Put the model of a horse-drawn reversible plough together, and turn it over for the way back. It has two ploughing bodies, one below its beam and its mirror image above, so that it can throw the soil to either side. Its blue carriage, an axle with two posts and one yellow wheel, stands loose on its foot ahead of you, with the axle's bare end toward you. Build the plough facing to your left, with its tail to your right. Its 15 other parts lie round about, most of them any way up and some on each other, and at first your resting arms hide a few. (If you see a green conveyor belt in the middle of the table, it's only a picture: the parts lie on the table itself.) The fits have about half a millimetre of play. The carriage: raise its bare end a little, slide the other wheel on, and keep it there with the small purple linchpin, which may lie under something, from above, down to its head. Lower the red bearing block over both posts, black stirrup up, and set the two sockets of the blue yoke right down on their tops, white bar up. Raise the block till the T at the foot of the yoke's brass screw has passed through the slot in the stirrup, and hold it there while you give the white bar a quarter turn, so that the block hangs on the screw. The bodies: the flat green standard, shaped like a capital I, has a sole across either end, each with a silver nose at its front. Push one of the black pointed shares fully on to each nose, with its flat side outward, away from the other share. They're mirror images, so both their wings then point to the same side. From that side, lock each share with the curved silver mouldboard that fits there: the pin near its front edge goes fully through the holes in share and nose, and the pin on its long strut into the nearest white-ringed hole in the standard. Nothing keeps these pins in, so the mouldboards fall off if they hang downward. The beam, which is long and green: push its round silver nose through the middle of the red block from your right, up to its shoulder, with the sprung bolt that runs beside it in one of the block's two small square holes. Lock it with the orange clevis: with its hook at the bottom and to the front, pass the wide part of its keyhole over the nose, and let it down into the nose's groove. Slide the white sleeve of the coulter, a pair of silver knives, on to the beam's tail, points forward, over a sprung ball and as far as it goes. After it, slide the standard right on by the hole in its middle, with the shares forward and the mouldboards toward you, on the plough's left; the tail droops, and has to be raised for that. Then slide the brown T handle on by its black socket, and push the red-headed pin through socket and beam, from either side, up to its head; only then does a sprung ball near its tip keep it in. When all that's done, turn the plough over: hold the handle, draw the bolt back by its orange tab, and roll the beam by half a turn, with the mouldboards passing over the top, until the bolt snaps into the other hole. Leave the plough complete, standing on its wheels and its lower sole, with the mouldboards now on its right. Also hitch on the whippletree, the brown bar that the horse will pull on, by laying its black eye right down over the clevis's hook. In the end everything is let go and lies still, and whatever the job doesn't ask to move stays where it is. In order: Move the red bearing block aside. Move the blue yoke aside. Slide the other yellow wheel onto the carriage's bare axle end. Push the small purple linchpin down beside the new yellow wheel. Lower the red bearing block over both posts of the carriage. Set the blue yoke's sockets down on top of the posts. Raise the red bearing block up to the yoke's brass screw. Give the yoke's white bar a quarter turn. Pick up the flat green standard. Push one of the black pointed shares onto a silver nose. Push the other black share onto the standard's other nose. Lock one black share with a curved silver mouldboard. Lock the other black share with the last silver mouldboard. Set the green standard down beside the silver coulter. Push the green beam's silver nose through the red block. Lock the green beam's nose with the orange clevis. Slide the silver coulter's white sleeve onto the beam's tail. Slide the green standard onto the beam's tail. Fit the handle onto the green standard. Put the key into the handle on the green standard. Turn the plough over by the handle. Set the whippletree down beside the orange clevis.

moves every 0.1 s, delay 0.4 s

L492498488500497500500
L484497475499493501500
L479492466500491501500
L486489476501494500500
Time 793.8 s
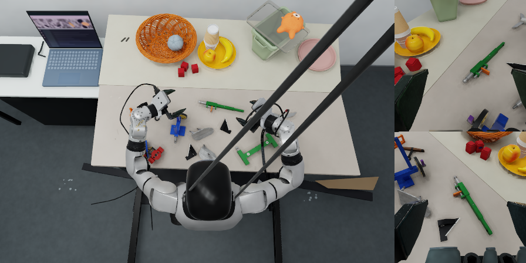C572 R545714341435549558565497576082e584713278 L486717353580530551550512414082e445722288

L486495476501494501500
L482504474500492502500
L478508467500490504500
L485501478502493503500
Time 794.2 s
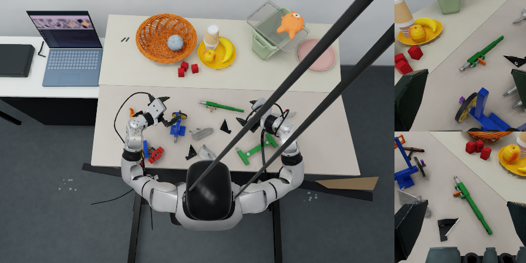C572 R545714341435549558565497576082e584713278 L481718346576532556556510418082e442723282

L485504480502493504500
L483512477501493505500
L479520471500491506500
L486510481502494505500
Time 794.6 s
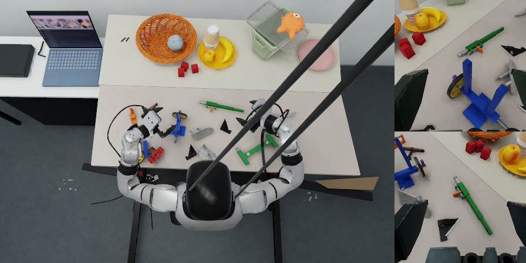C572 R545714341435549558565497576082e584713278 L476720337571534562562510423082e439726272

L486511483502494506500
L484518480501494508500
L481526474499492509500
L487515483501495508500
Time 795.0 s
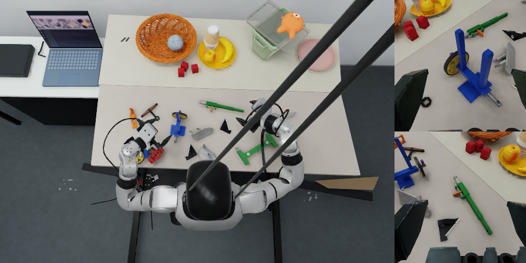C572 R545714341435549558565497576082e584713278 L470725327563538567569513429082e439729258

L488517485501496508500
L487524483500497509500
L485531479498496509500
L490523484499498507500
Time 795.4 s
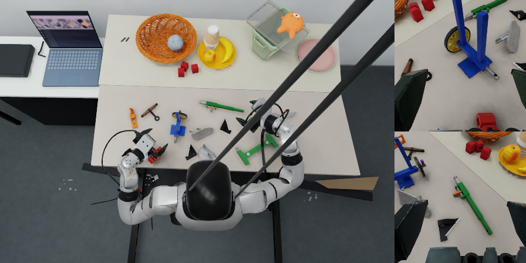C572 R545714341435549558565497576082e584713278 L465732319555543572573517434082e442731247

L491520487499498506500e507493480
L493519488499499506500e506492482
L493519488498498505500
L494516490498499504500
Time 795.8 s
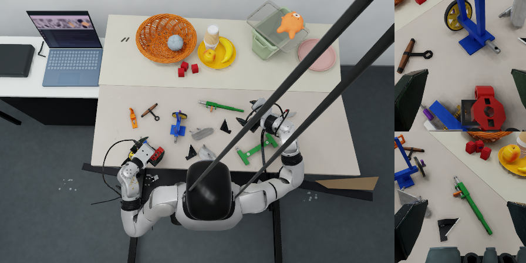C572 R545714341435549558565497576082e584713278 L461740313547547574574523438082e447731237

L495515491498499504500
L496513492498499503500
L497512492498499502500
L497511492498499502500
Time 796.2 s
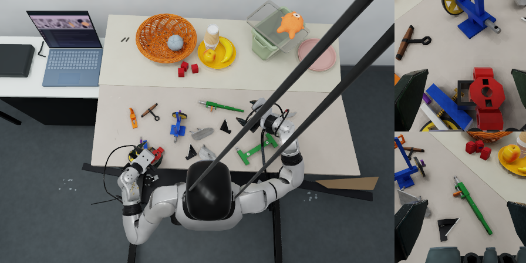C572 R545714341435549558565497576082e584713278 L458745310543550575574528439082e449729232

L496511492498499502500
L496511492498499502500
L497509493497499502500
L499506494
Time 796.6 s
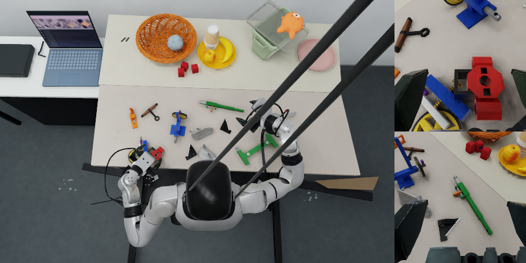C572 R545714341435549558565497576082e584713278 L457748309541551575574530439082e451729230

L500504495
L501504496
L500504496
L500504496
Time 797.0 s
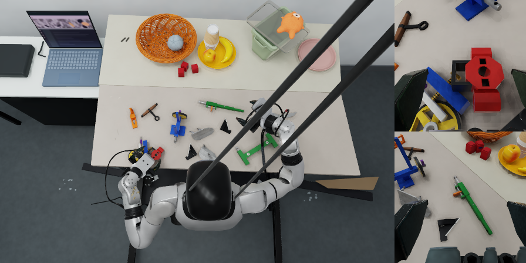C572 R545714341435549558565497576082e584713278 L456750308539552576574531440082e452729229

L500502497
L501501498
hold
hold
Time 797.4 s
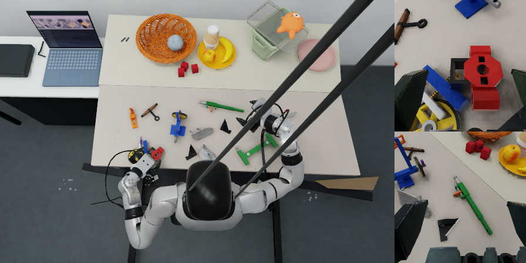C572 R545714341435549558565497576082e584713278 L456751307539553575574531440082e452729228

hold
hold
L500502500499500500489
L501503501499499501489
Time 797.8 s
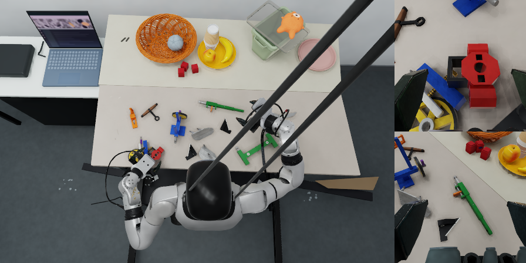C572 R545714341435549558565497576082e584713278 L456751306539554575574531440082e452728228

L502505502499499501493
L503506504
L503507504
L502508504
L501508504
L501508504
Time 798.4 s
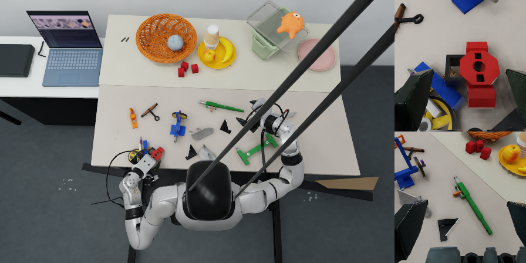C572 R545714341435549558565497576082e584713278 L456752306538556574574530440071e452728228

L502508504
L502508504
L502505503500500499460
L500502501500500499460
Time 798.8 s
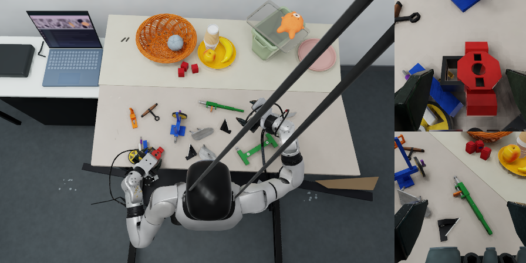C572 R545714341435549558565497576082e584713278 L457755308537556574574530440071e452730229

L500500501500500500460
L500500501500500500460
L500500501500500500460
L500500500500500500460
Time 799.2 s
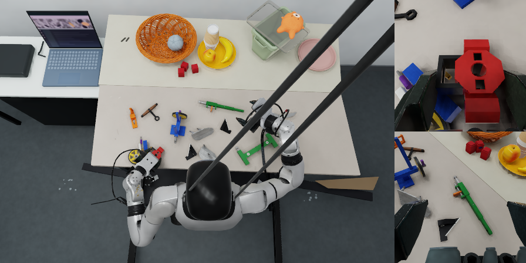C572 R545714341435549558565497576082e584713278 L458757309537556574574530440057e453731230

hold
hold
hold
hold
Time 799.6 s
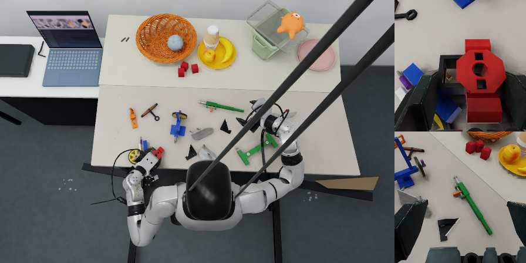C572 R545714341435549558565497576082e584713278 L458757309537556574574530440055e452730230

L498485500
L497470500500499499490
L477464502501491495490
L458467503501483490490
L440481504500476487490
L432491504499473486490
L429500503499472486490
L428503503499472486490
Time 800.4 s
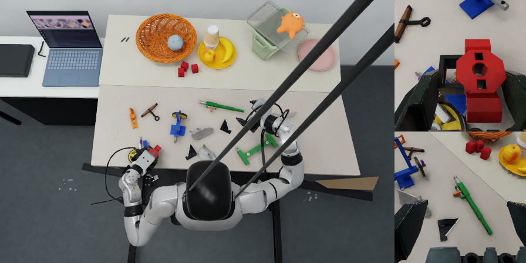C572 R545714341435549558565497576082e584713278 L454749309535555576578528444055e450729231

L431512502500473486490
L433520501500474487490
L453528499500481491490
L470530499499489496490
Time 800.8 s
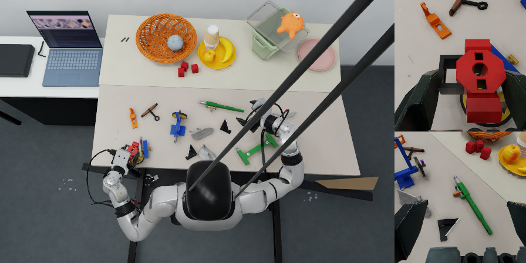C572 R545714341435549558565497576082e584713278 L432746311519551584594514470055e448730235

L487521499499495499490
L494509500
L498500500
L498498501
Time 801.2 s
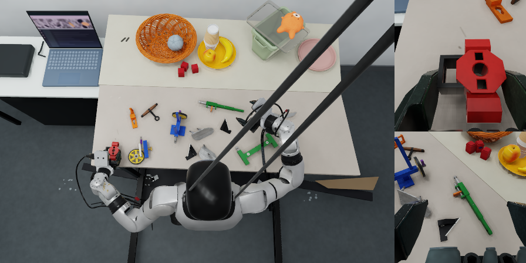C572 R545714341435549558565497576082e584713278 L413753311504549587600499496055e445732241

L499498501
L499498501
L499498501
L499498501
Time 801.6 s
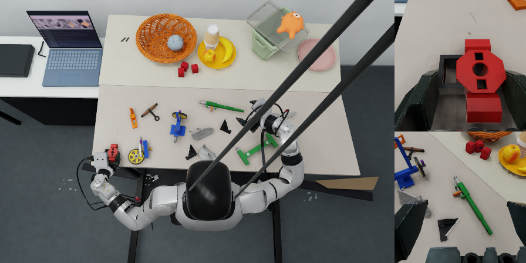C572 R545714341435549558565497576082e584713278 L411758311502551586600498499055e446733243

L499498501
L499498501
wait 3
L499502500
L499505500501500500490
L499508499
L500510499
L501508499
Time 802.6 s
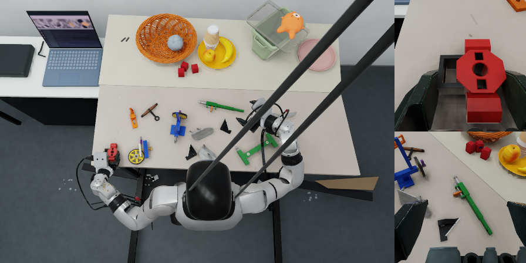C572 R545714341435549558565497576082e584713278 L410757311502550586600499499055e445733243

L502505499
L503504499
L503504499
L503504499
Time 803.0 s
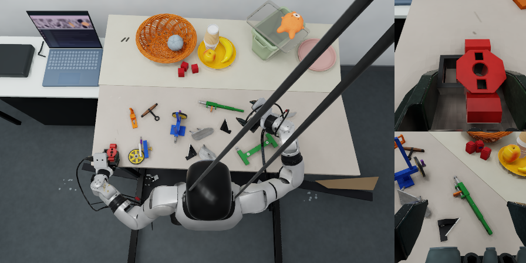C572 R545714341435549558565497576082e584713278 L409758311501549587600500499055e446733243

L503504499
L502504499
L502504499
L502504499
L500500500500500500490
hold
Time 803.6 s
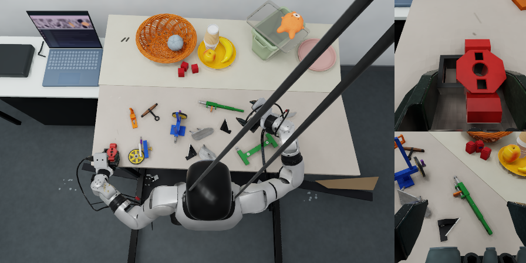C572 R545714341435549558565497576082e584713278 L409758311501548588600501499055e446733243

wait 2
L500500500500500500517
L500501500500500500517
L500500500500500500514
L498497500
L498497500
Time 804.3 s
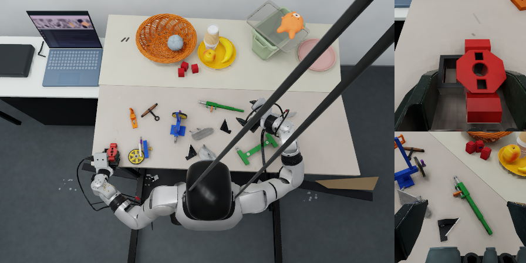C572 R545714341435549558565497576082e584713278 L410759312501548588600501499056e446733243

L498497501
L498498501
L499497499
L499496498
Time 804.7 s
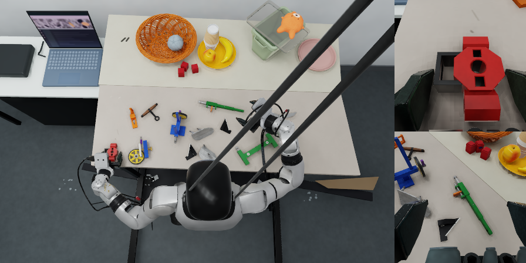C572 R545714341435549558565497576082e584713278 L410759311501549587600500499070e446734243

L500489495
L501482491
L501477489
L501476490
L501483495
L501491498
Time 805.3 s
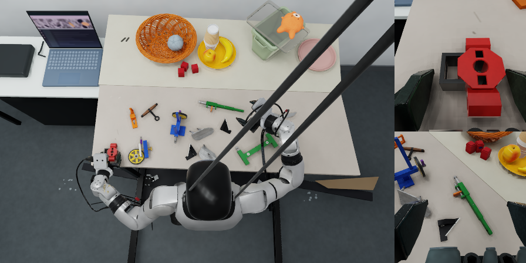C572 R545714341435549558565497576082e584713278 L409758311500549587600501499070e446733243

L501497500
hold
hold
hold
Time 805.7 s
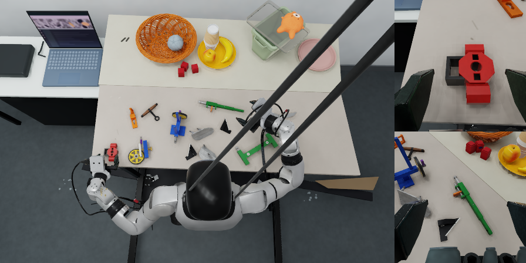C572 R545714341435549558565497576082e584713278 L409751307500549587600501499070e445731239

L513496502494512505511
L525493505488525510511
L534492507484534514507
L535494506484535514500
L535498505484535514500
